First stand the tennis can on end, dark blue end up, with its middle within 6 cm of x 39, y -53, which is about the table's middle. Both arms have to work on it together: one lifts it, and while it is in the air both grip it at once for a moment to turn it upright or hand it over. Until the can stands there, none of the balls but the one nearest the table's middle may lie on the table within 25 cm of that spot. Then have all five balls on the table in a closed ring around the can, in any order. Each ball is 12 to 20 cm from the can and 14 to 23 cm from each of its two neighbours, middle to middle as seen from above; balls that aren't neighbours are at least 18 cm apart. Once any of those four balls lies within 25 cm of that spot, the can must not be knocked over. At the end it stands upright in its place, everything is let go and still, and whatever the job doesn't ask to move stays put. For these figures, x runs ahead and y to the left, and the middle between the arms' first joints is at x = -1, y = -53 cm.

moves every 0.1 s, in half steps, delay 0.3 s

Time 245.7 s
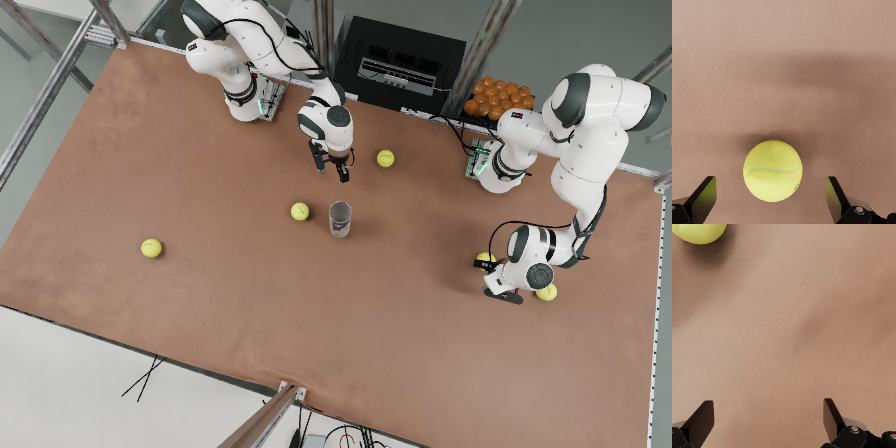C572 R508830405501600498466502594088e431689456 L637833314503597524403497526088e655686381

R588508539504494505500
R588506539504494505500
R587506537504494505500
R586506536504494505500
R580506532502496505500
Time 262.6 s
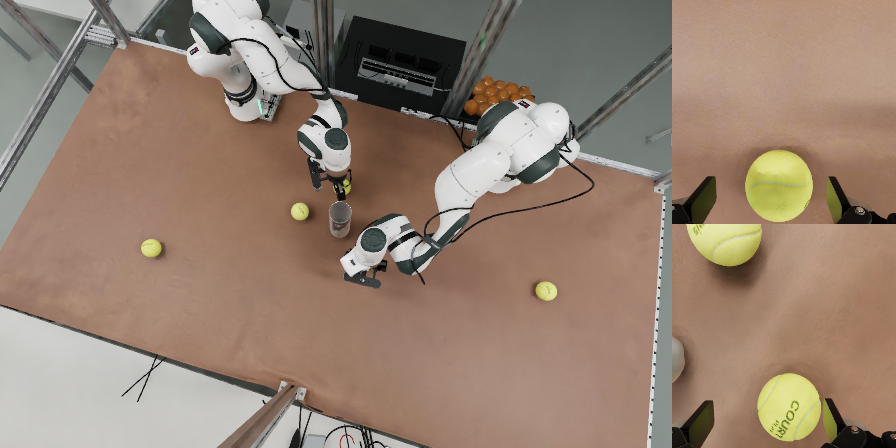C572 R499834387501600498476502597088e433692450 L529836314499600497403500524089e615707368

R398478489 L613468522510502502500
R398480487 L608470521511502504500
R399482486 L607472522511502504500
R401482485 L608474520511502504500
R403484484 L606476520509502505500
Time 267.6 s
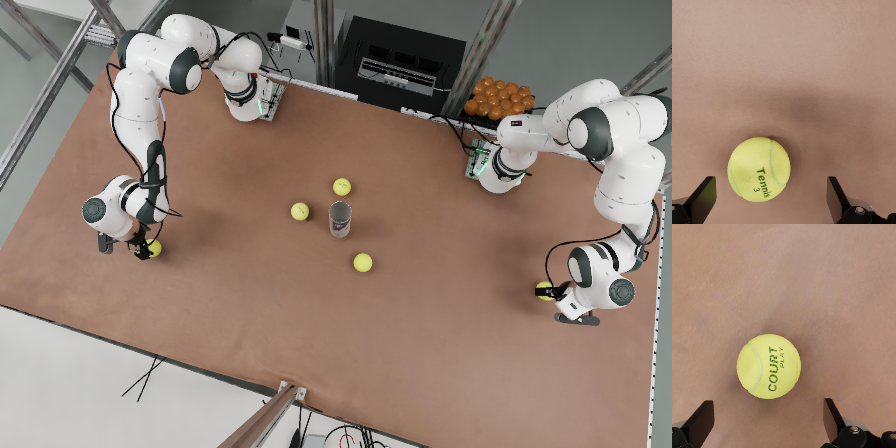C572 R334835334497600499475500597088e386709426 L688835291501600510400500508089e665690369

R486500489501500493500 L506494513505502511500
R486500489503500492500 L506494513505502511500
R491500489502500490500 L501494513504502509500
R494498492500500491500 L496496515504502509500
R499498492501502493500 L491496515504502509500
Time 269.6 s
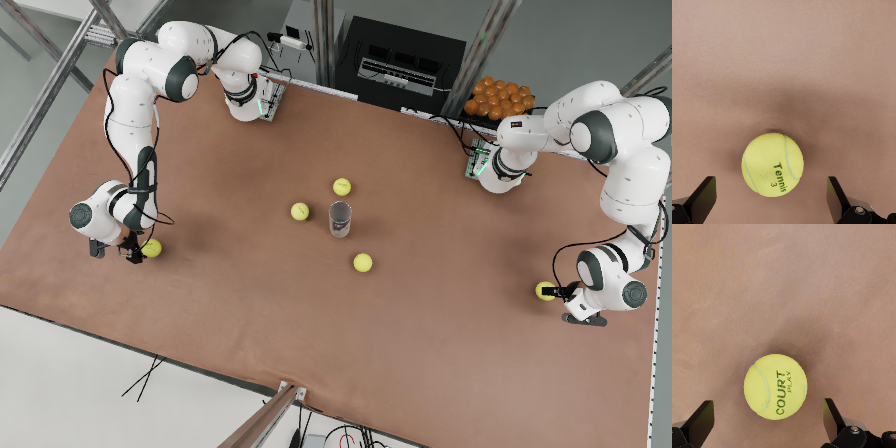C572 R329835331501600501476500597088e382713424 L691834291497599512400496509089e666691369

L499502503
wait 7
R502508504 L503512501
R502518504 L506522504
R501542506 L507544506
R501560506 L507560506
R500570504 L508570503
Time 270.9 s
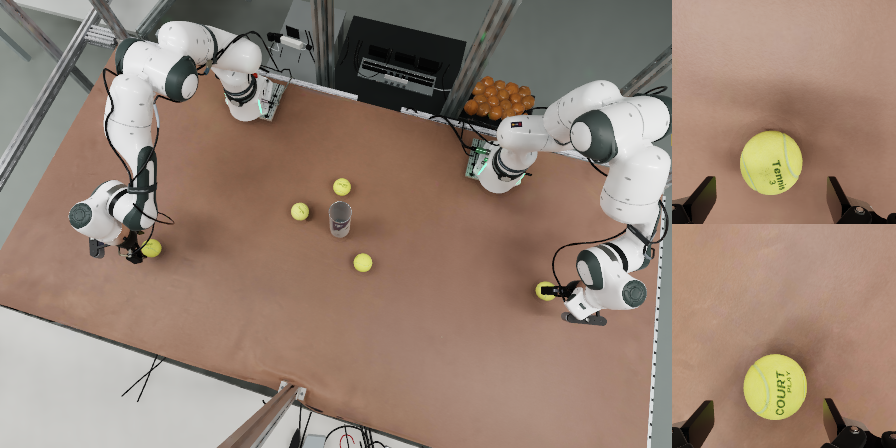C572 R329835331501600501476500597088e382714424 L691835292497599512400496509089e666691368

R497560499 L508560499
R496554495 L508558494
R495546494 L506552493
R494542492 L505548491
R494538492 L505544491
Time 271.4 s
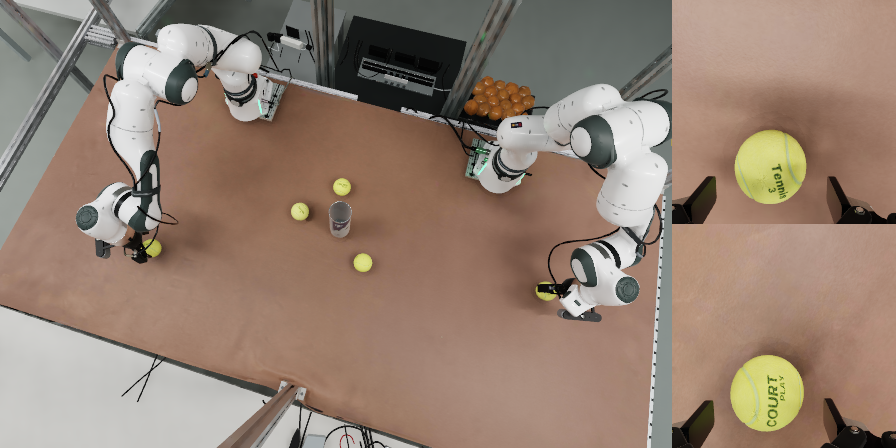C572 R330843333501600502476498597088e381716422 L691842295497599511400496508089e666692366

R494536492 L506542493
R494536492 L507540492
R493536490 L507540492
R493536490 L506540493
R495530489 L505536491
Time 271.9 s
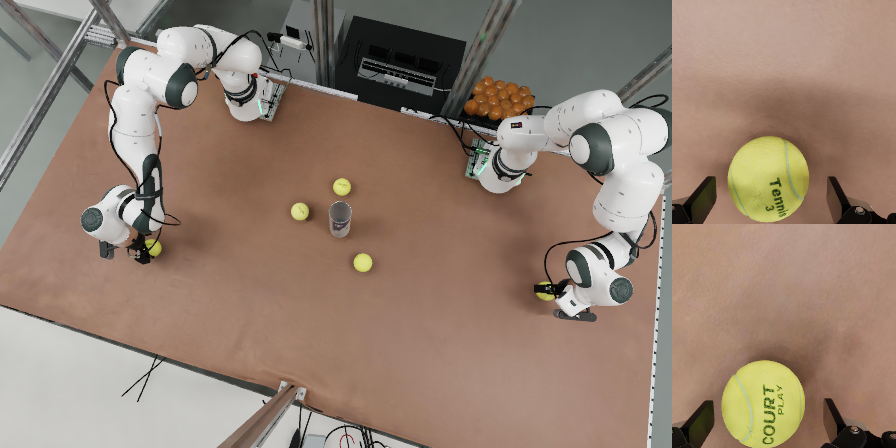C572 R330847334501600502476498597088e381718421 L691846295497599511400496508089e667694362

R495524489 L505530491
R494520487 L507524490
R492516488 L507522490
R492516488 L507520490
R492516488 L506520489
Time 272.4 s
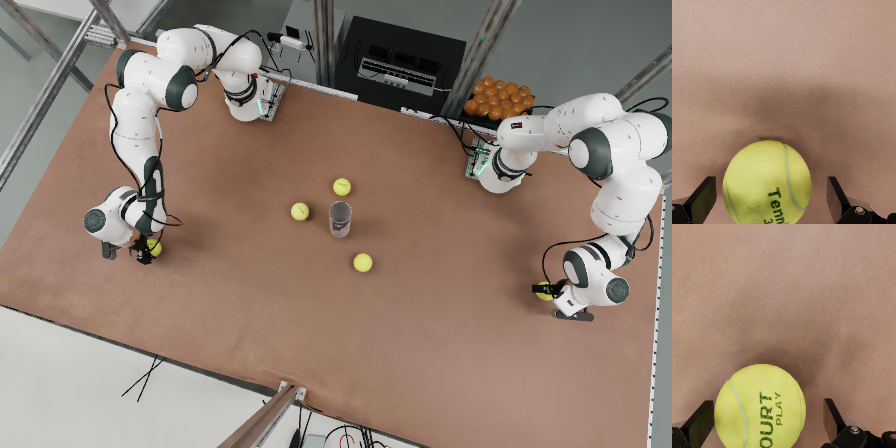C572 R330850334501600502476498597088e380719420 L691849296497599512400496508089e667696361

R495516489 L507518490
R496512491 L506514489
R497506493 L504510489
R498500495 L501504493
R499498498
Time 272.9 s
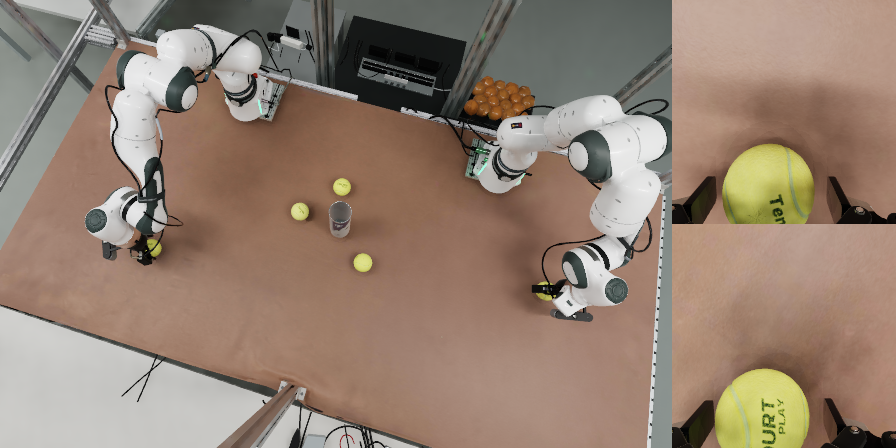C572 R330852333501600501476499597088e380720420 L691851295497599512400496509089e667697359

L500496500
L499494503
L499494503
L500496504
L500496504
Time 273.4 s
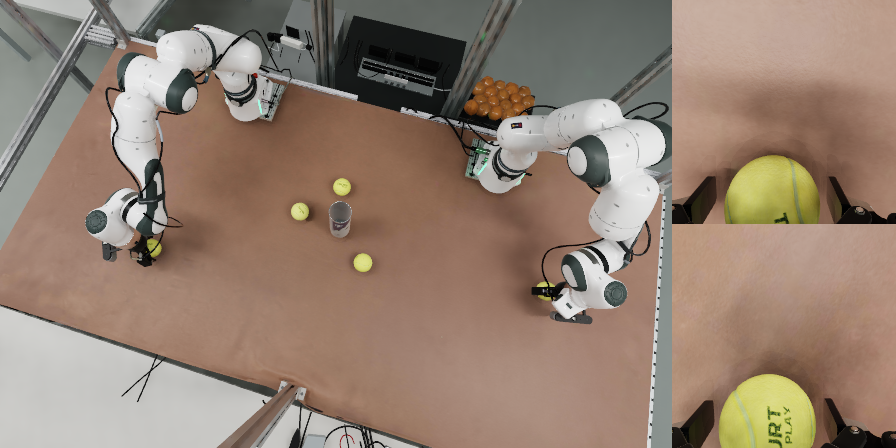C572 R329852332500600500476500597088e380721419 L692852294497599512400496509089e667698358

L500496504
L497496503
L497496503
L497496503
L497496503
L497496503
L497496503
L497496503
L497496503
L497496503
L498496505
L498498505
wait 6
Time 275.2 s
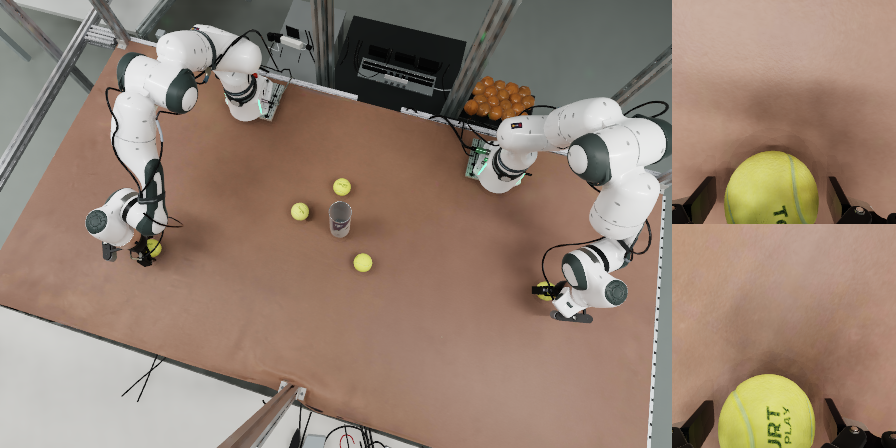C572 R329852332501600500476500597088e380721419 L692851294497599512400496509089e667697358

R500496500500500500460 L501500497500500500460
R500498500500500500460 L501500497500500500460
R500496500500500500460 L501500497500500500460
R500496500500500500460 L501500497500500500460
R500484500500500500460 L502486499500500500460
R501470502500500500460 L502470499500500500460
R505442502500500500460 L495442502500498500460
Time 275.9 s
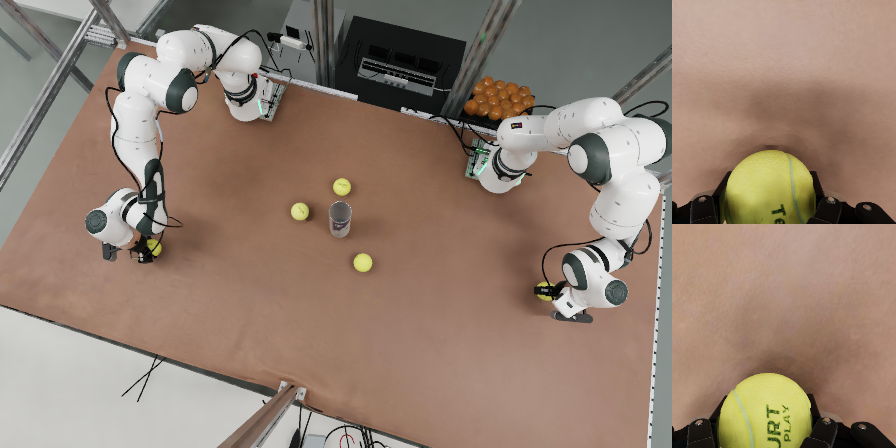C572 R329852332501600500476500597062e380720420 L692851294497599512400496509062e667697359

R512422501 L489418505
R529414502 L473410514
R547416503 L460412527
R567434503 L441430540498496495490
R582450502 L432448548497496493490
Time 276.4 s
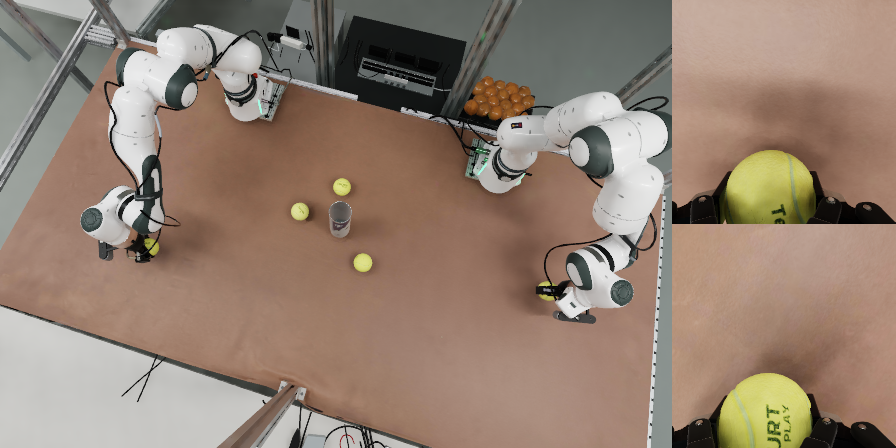C572 R330843332501600500475501597062e382716422 L689843294494599512401493509062e666693364

R587464503502504505490 L429462552499496492490
R589474502502506505490 L425472552499496492490
R586480501502506505490 L423480548497496493490
R583484500501504506490 L423484543497494493490
R581488499501504508490 L422488542494494492490
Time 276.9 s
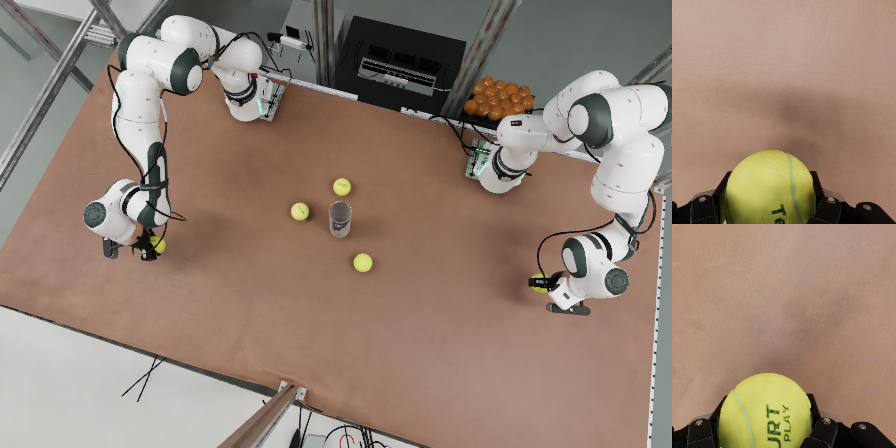C572 R345833331503600500474501597062e387708426 L675833301495599511400494508062e664687378

R580492497500504509490 L422490537492494493490
R576494494500504509490 L422492537492496493490
R576494492498504510490 L422494537492496493490
R576496492499504512490 L422494535492494493490
R575496490499504512490 L423494533492494493490
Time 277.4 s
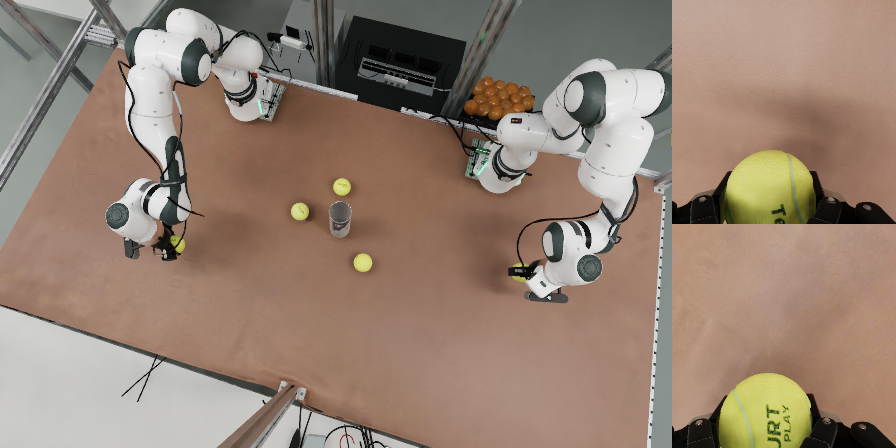C572 R364832331505600501474500597062e394704428 L659832310495599512400495505062e662684386

R577496490497504512490 L421492534490494493490
R576496488496504511490 L420492532490496493490
R576494488496504511490 L420492532491496495490
R574494489496504511490 L418492533491494495490
R576494488496504511490 L418492533491494495490
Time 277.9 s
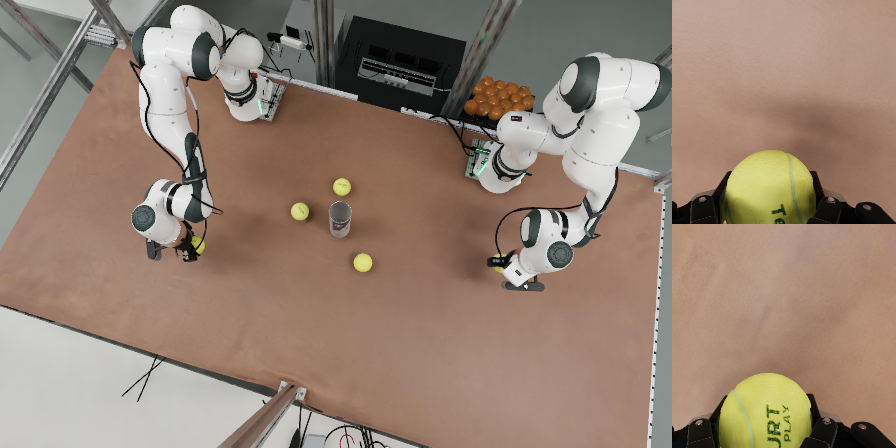C572 R381832330504600502474500597062e400702429 L642832318497599511400497504062e659683392

R575494486496504511490 L415494532491492495490
R575496486495504509490 L414494532492492497490
R577496485495504509490 L411494531490492498490
R575496486495504509490 L411494531491494500490
R577496485496504511490 L409492532491492500490
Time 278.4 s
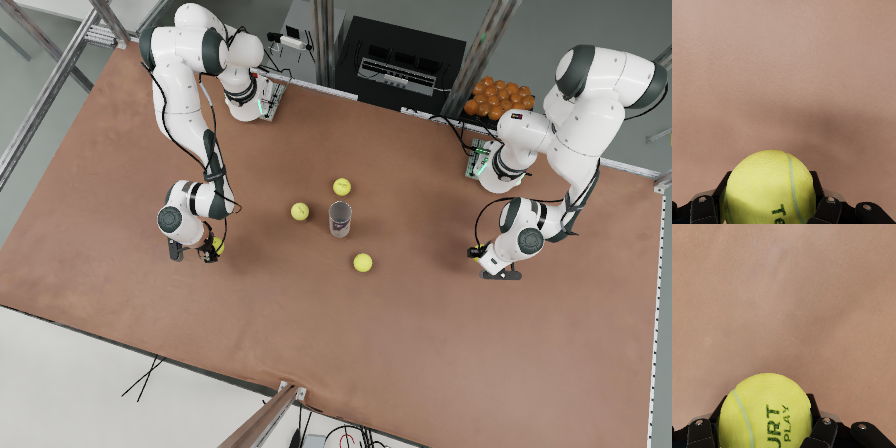C572 R398832329504600502474499597062e405702429 L627832326500600509400500502062e657682396

R576496483496504511490 L407492533492492501490
R577496481495504509490 L407492533492492501490
R578496478495504509490 L406492534494492501490
R577496476495504509490 L405494532494492501490
R577496472493504510490 L401494529494492501490
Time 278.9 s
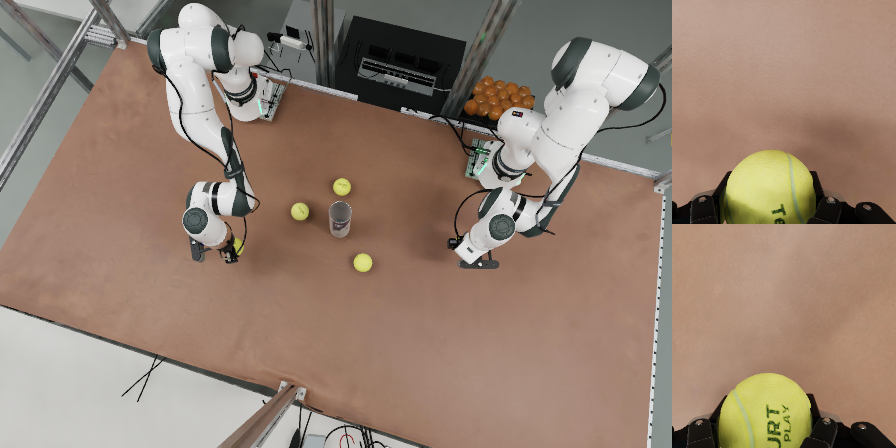C572 R416832329504600503474499597062e410702429 L610832333501600507400501501062e654682398

R578496469493504510490 L398494526495492502490
R580498468495504509490 L393496526495492502490
R581500466495504509490 L393500526496492502490
R580504464495504509490 L391506530498492501490
R582508463497504508490 L391510530498492501490
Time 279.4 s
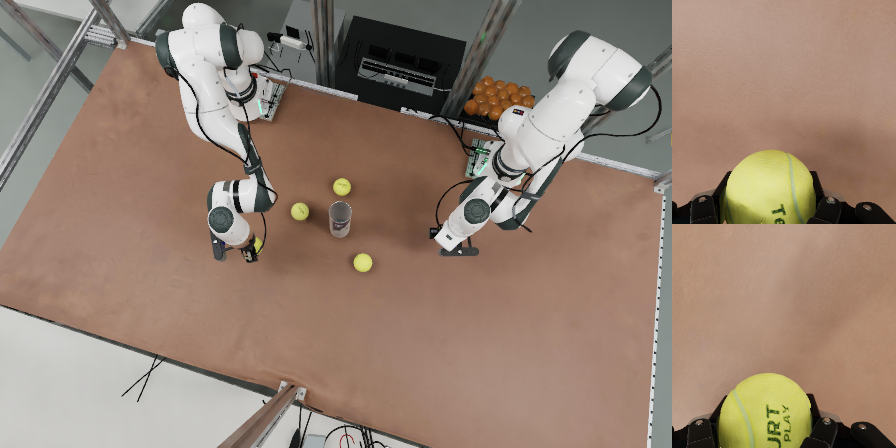C572 R432831329504600502474499597062e416702430 L595830341502600504400502499062e651682399

R582512463497504508490 L391512530499492498490
R582514463498504510490 L390514528499494498490
R582516463498504510490 L390514528499494498490
R584518462500504509490 L392516527498494496490
R584524462499504507490 L392520529498494496490
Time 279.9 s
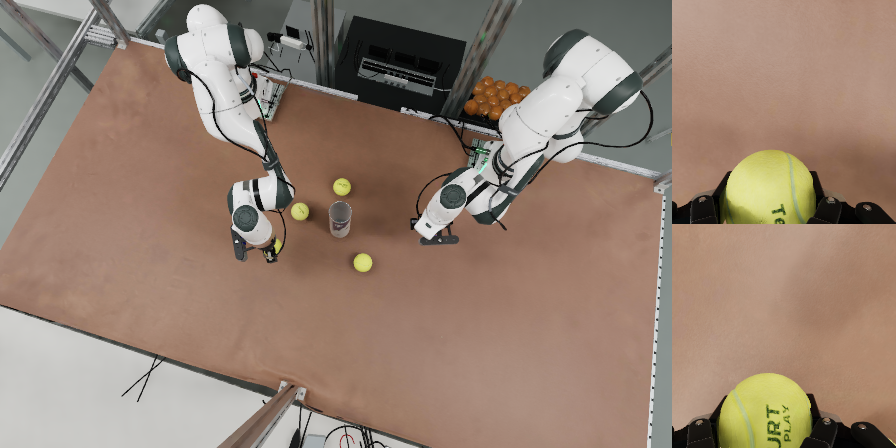C572 R449830328504600501474500597062e421703429 L579829349501600502400501495062e647683398

R584528462497504508490 L391524530
R583532460497504508490e552556465 L391528531
R579542462498504510490 L393538531
R578550463498504510490 L395546530501496497490
R566564461497506508490 L404562526
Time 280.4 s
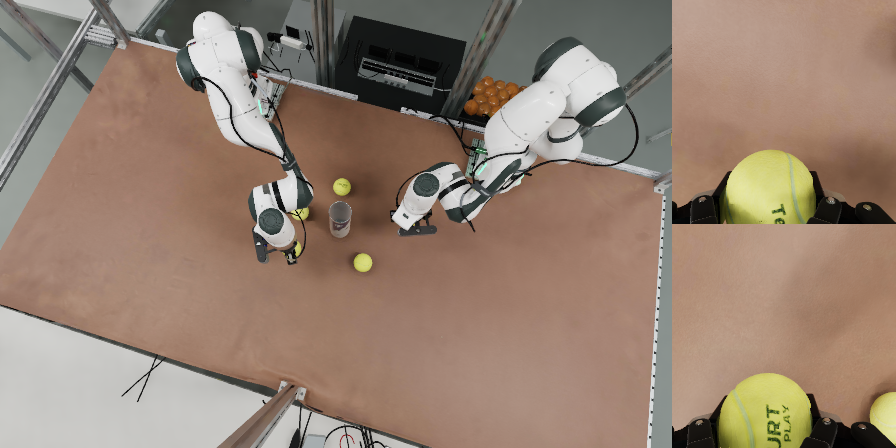C572 R466832327504600501474500596062e427708426 L562830357502600501400502493062e640686392

R552572464497506508490 L414572519
R532564464495506509490 L434566510
R516558462495506509490 L449566499
R507550462493506508490 L461562491
R502544462493506508490 L466558489
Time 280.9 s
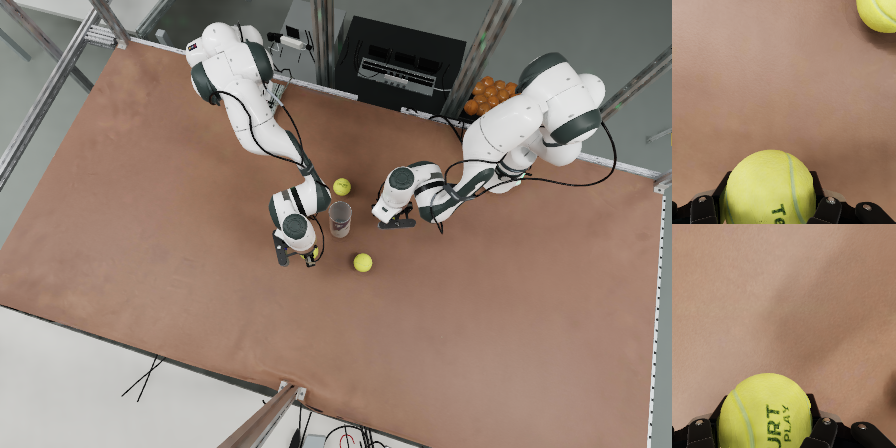C572 R479840327503600503473498596062e433715422 L549838363504600502400504493062e630690385

R503540463492506506490 L472552491496496502490
R504536465490504507490 L473546493497496503490
R505530467490504507490 L473538493497496503490
R505528467492504506490 L473534493
R503526468493504508490 L474532492
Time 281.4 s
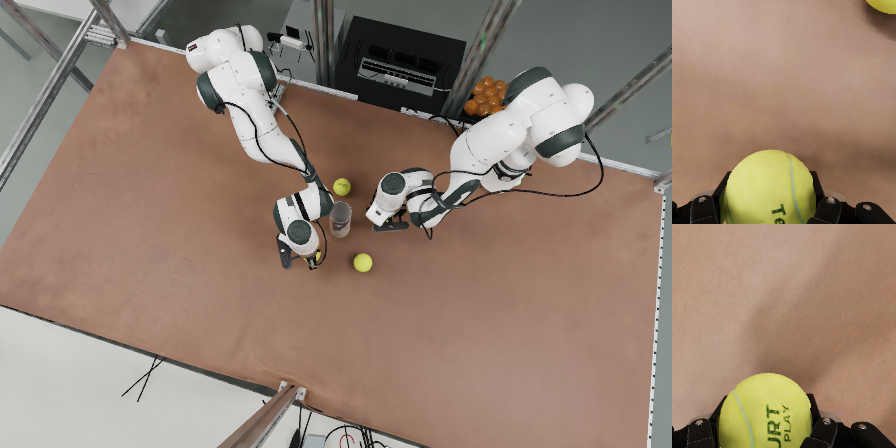C572 R479847327503600504474497596062e435720419 L548845363505600503400505493062e624695380

R503526468493504508490 L474530492
R503526468493504508490 L477532493
R503528468492504506490 L477532493
R503528468490504507490 L477532493
R503524468490504507490 L477528493
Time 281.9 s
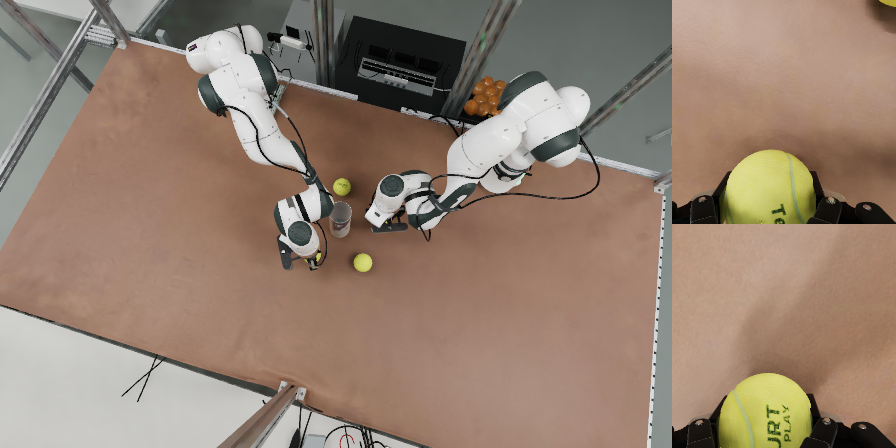C572 R479849326503600504474497596062e435721418 L547848363505600503400505492062e622697378

R501522469493504508490 L477526493
R502518471493504508490 L477522493
R501516469493504508490 L477520493
R502514471493504508490 L477520493
R502514471493504508490 L477518493
